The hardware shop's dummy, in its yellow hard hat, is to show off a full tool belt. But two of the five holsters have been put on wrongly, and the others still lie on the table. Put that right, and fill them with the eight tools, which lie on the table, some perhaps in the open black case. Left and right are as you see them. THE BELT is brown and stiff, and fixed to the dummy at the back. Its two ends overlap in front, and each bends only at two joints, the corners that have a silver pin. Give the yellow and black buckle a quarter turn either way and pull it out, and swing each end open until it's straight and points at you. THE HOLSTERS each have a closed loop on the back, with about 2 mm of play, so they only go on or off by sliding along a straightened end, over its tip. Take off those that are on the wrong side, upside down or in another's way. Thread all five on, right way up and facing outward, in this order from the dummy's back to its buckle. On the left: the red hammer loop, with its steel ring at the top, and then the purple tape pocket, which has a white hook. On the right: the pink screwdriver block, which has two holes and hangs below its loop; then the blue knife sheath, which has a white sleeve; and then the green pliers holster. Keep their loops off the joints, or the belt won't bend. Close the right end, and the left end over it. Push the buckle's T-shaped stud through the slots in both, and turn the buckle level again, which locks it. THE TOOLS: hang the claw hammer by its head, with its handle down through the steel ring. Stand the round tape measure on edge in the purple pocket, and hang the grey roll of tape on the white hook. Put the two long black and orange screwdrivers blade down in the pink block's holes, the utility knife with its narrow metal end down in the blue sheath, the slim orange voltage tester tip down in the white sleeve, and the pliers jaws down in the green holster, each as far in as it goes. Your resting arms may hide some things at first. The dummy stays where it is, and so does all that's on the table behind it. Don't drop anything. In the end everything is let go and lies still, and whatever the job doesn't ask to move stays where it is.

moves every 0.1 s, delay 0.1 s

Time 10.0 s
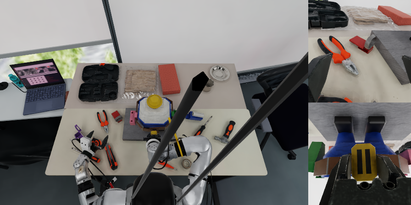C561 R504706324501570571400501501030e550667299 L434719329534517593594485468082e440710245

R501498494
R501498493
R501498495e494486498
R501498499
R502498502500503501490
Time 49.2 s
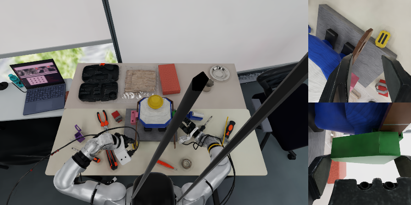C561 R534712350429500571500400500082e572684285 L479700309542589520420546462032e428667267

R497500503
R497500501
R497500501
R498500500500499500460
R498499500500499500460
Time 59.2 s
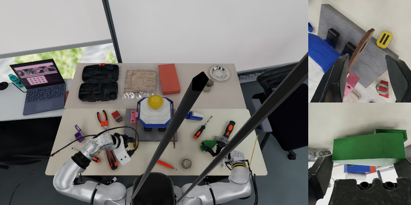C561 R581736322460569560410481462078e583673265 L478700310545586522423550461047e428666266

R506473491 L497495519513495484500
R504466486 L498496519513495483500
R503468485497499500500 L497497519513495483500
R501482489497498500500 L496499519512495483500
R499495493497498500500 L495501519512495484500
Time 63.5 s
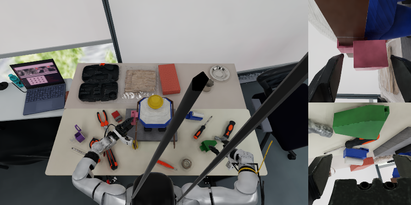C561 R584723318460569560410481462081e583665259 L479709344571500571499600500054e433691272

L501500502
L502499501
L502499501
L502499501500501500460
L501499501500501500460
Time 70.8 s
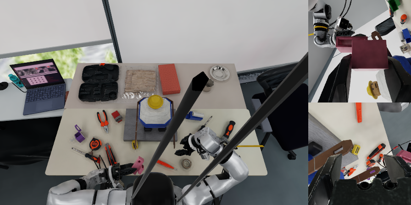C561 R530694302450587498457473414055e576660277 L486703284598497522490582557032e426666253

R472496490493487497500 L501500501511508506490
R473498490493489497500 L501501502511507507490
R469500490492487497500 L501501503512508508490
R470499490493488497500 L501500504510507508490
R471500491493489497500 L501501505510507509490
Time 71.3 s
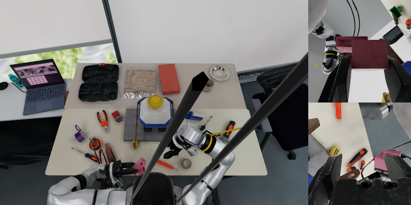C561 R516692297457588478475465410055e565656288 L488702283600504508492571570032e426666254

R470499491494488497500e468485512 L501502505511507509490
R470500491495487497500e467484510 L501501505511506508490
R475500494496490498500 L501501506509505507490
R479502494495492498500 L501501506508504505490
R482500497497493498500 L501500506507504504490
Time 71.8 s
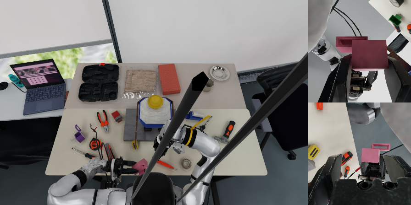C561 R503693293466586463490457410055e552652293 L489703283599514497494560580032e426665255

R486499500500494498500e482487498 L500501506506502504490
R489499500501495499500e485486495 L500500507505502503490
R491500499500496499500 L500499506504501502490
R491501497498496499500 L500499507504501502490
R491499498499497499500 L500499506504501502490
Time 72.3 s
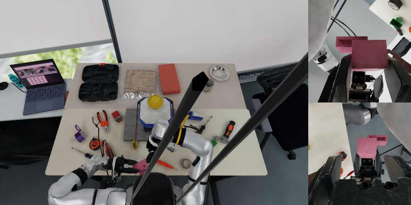C561 R498693292471586458496455411055e545649294 L489704283598519492496555583032e426667255

R495498500 L501499507509505505490
R498499501e495489493 L502500508513509507490
Re497489493 L502500507511507505490
L500500506505502503490
L499499506
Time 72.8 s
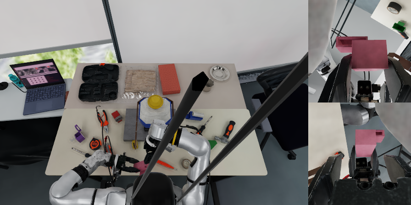C561 R496693291472586457498454411055e542646293 L490704284595526485501546589032e426669256

L499497506
R500499502 L500497506
L500497506
L500497506
L500497504
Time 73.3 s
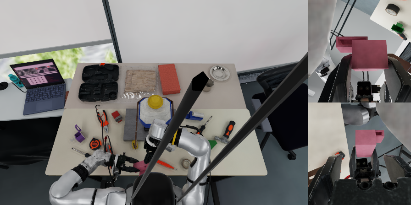C561 R496693292472586457497455411055e542646293 L490704284595528485501545589032e426669256

L500498503
hold
hold
hold
hold
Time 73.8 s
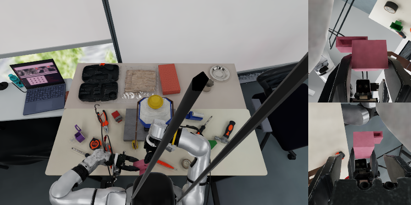C561 R496693292472586457498455411055e542646293 L490704285595527486500545589032e426669256

R497508495
R495514491499499501500
R494517488
R494514488
R495512490
R496508492
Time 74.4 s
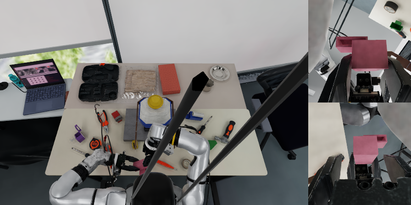C561 R495698289471586457498455411055e542649294 L490704285595527486500545589032e426669256

R497507493
R496507493
R496508493
R496508493
R497507494
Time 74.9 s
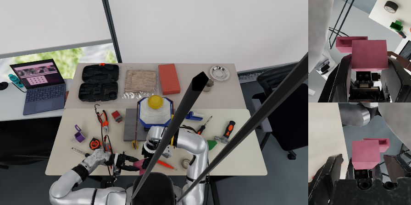C561 R493702287472586457498455411055e542650295 L490704285595527486500545589032e426669256

R498504495
R499502496
R499501497
R499501497
R499501497499499501460
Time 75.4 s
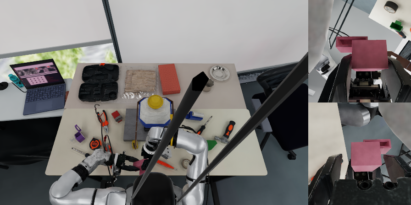C561 R493703287472586457498455411055e541651295 L490704285595527486500545589032e426669256

R500501498500500501460
R500500498500500501460
R500500500500500500469
R500500500500500500469
R500500500500500500469
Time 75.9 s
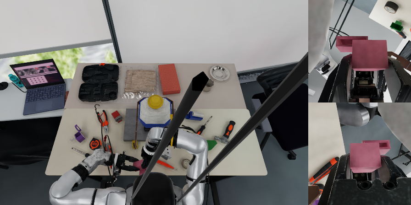C561 R493703286471585456499454411032e542651296 L490704285595527486500545589032e426669256

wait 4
L500500500500500500516
L500500500500500500516
L500500500500500500513
hold
hold
hold
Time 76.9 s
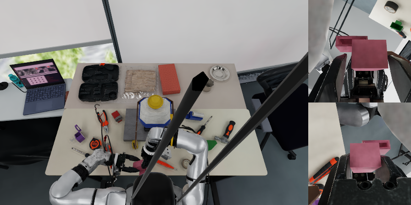C561 R493703286471585456499454411032e542651296 L490704285595527486500545589046e426668256

hold
L486496502
L472492505
L468491507
L475497514498493503512
L480504521496486506512
L485508526494481508507
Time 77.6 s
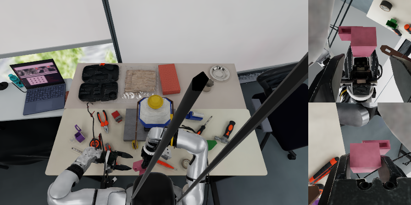C561 R493703286471585456499454411032e542652296 L480701288595529490496545589054e427663255

L488511527494479509500
R506501498498506504490 L490512527493479510500
R513502497496513509490 L490512527494479510500
R516502493494517512490 L490511527494479510500
R515502491494516513490 L489511527494479510500
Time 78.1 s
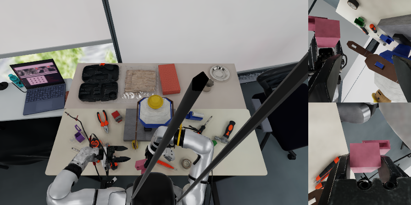C561 R496704287461582459492452413032e549654295 L476706300590542515464550579058e427662255

R513502490494516513490 L489511527494479510500
R514502491493516513490 L490510526494479509500
R513501491493516513490 L490510526494479509500
R512501492493515513490 L489510526494480510500
R511501493494515514490 L489511525494480510500
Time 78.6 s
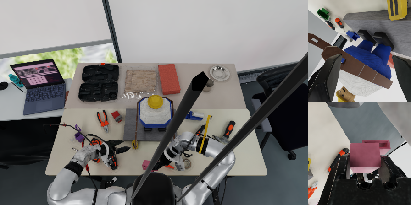C561 R504705285436569466478442421032e569660286 L472710312574555537435548558058e427664256

R511501494494515514490 L487511525494479510500
R511501495495516513490 L486511525493479510500
R511500495494516513490 L486510525494479510500
R510500495494516513490 L486510525494479510500
R510501495495516513490 L485512523493479510500
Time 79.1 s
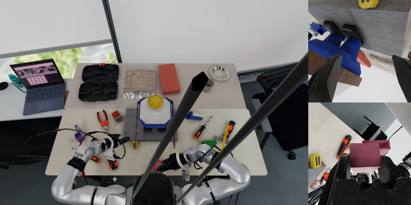C561 R510706284417553482470431434032e580664271 L467714324552568552415541532058e426671261

R509500495495516513490 L486511523493479510500
R508500495495517513490 L485511523493478510500
R508500495494517514490 L486511523493478510500
R508500495494517514490 L485511524494478510500
R508499497494517514490 L485510524494478510500
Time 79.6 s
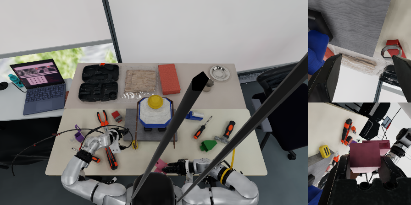C561 R515707284407536504467420449032e583663257 L463719334525579557405530500058e429678271

R508499497494517514490 L484509524495478510500
R509499499493517514490 L485508524495478510500
R510500499493517514490 L485508524495478510500
R510500501493518515490 L485507524495478510500
R511501503492518514490 L483507524495478510500
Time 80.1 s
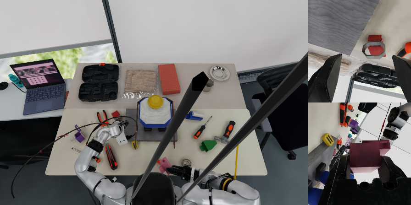C561 R520707284406519527472411464032e583662253 L459724344496585552406515468058e437683282

R512501506491518514490 L482506525496478511500
R513501508490519514490 L481506525496478512500
R514502510489519514490 L484502516498485509500
R515502512489519514490 L486499508499492506500
R516503514489518513490 L491496503501498503500
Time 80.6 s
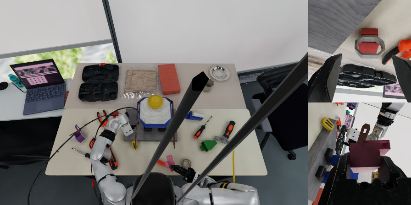C561 R524707288413505548483404479032e584665256 L455728353474587541418502443058e449683292

R515504513490517511490 L497494504
R513504510491514509490 L500494504502501502500
R510503508492511508490 L501494504502501502500
R508503506493509506490 L501495503
R506503504493508506490 L500497502
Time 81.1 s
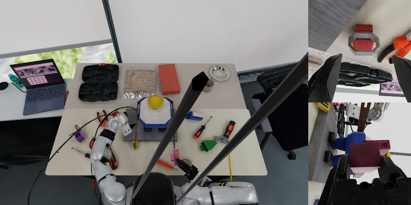C561 R530708294424500564493401491032e584668258 L453728353471587541418500442058e449683293

R506503504494507505490 L501498501
R507503505494507505490
R509504507494509504490
R509504507496508501490
R509505507498507498490
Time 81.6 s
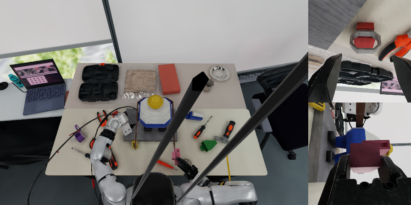C561 R530708295426497568503400498032e584669259 L454727353471586541418500443058e449683293

R509505507499507497490
R508504506499506497490
R509505506499506496490
R509504506499506496490
R509504506499506496490
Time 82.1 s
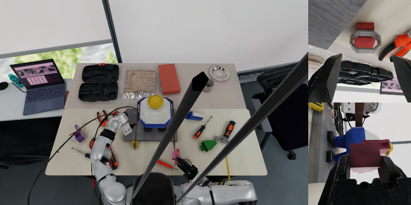C561 R530707295427496568504400499032e584670260 L454727353471586542418500443058e449683293

R509504506499506496490
R508504506499506496490
R508504506499506496490
R508504506499506496490
R509504506499506496490
R509504506500506496490
R509505506500506496490
R510506509499508495490
R512507511499510494490
R514508513498512493490
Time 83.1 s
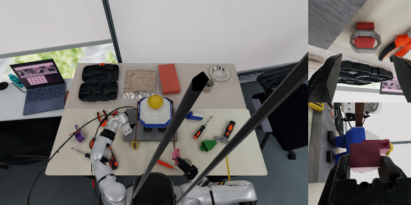C561 R530707295427496568504400499032e584670260 L454727353471586541418500443058e449683293

R516509515498513492490
R516509514499512492490
R500500500500500500490
R500500500500500500490
R499499497
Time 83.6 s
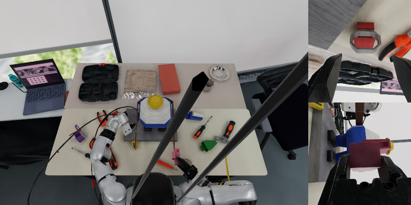C561 R530708295428496569504400499032e584670260 L454727353471586541418500443058e449683293

R499499497
R499499497
R500500498
R501500498
R501500498
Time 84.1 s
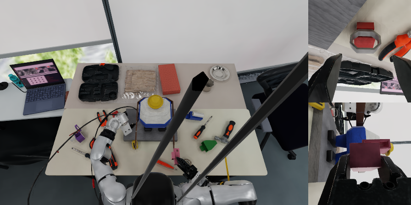C561 R529708295428497569503400498032e584670260 L454727353471586541418500443058e449683293

R500500495499503500490
R500500492499504499490
R499500492
R500501494498505499490
R502504496497510499490
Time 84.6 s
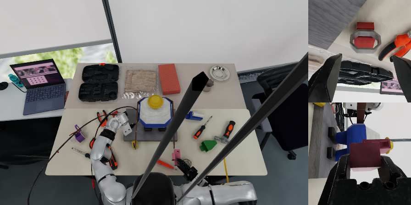C561 R530708294431498572500400498032e584670260 L454727353471586541418500443058e449683293

R501503496497508500490
R500501498498504500490
hold
R500501498
R500502497
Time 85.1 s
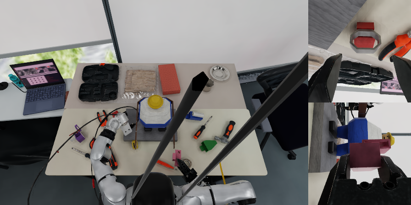C561 R531708294437500577499400498032e584672260 L454727353471586542418500443058e449683293

R500502497
R499501498
R499501499
R500501499
hold
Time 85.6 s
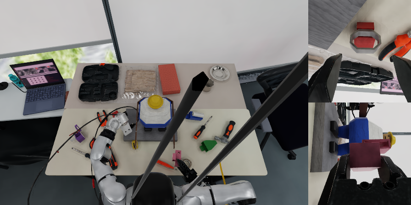C561 R531708293437501578499400500032e584672260 L454727353471586542418500443058e449683293

hold
hold
hold
R500500503
R500500507500499501490
R501500510
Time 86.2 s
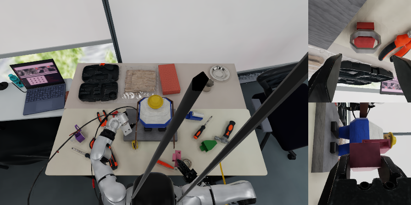C561 R531709293437501577499400500032e584672260 L454727353471586542418500443058e449683293

R501501511
R501501510499499500490
R501501511
R501501507
R501501504
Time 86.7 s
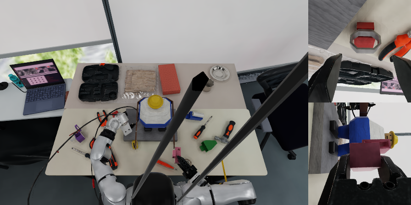C561 R531709297435501576500400501032e584671261 L454727353471586542418500443058e449683293

R500499506
R500499510
R500499513
R500499514
R499499510
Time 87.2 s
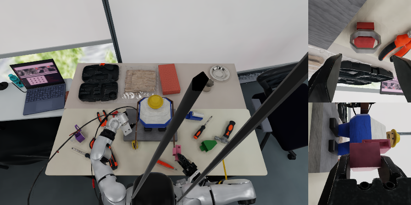C561 R531709300435501576500400501032e584671261 L454727353471586542418500443058e449683293

R499499509
R499499509
R499498509
R499498509
R499499510
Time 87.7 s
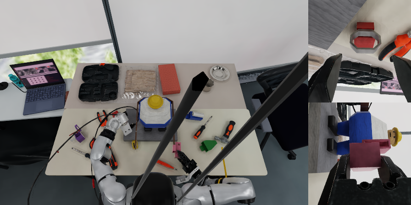C561 R531709304435501576500400501032e584671262 L454727353471586542418500443058e449683293

R500500511
R500500508
R500500505
R499500503
R499500503
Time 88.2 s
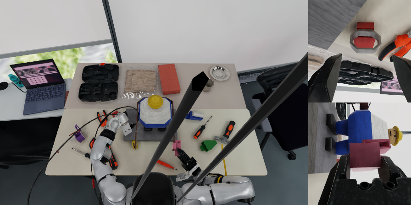C561 R531709306435501576500400501032e584671263 L454727353471586542418500443058e449683293

R499500503
R500500502
hold
hold
hold
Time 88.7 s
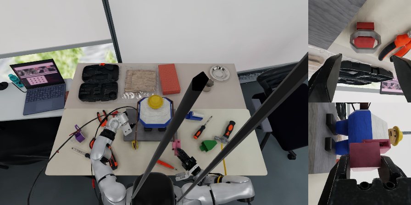C561 R531709306435501576500400501032e584671264 L454727353471586542418500443058e449683293

R501500507
R501500514501500500490
R502500522501498500490
R503500527500496501490
R505500530500496500490
R505500530499497500490
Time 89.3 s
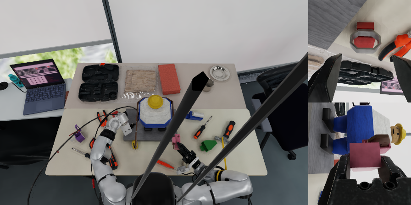C561 R531709314433500574500400499032e583671267 L454727353471586542418500443058e449683293

R504500531
R504500532
R504500533
R504499533
R503499536
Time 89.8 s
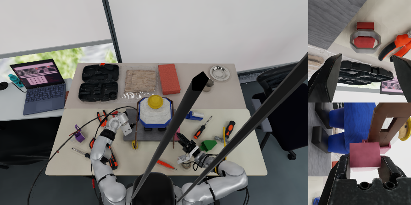C561 R532709327430499572501400500032e581673273 L454727353471586542418500443058e449683293

R503499534
R502498534
R502498533e492511514
R501499533e490513514
R501499533
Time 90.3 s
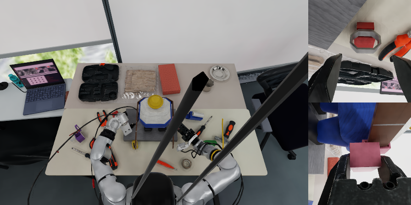C561 R532709341431499573501400500032e577676280 L454727353471586542418500443058e449683293

R501499523
R501499520
R501499519
R501499521
R501499514
